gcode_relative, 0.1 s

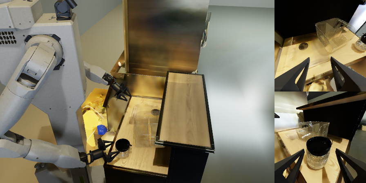R 280 -135 102, 93 36 -4, 36 -93 1, 89. L 401 267 185, 69 -52 -51, -60 -80 -1, 60. Camera 306 -1034 1135, 10 82 -56, 99 -12 0

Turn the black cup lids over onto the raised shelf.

T1 G91 G1 X4.1 Y0.1 Z1.3 A0.0 B0.0 C0.0 S89.6
T2 G91 G1 X0.0 Y0.0 Z0.0 A0.0 B0.0 C0.0 S60.1
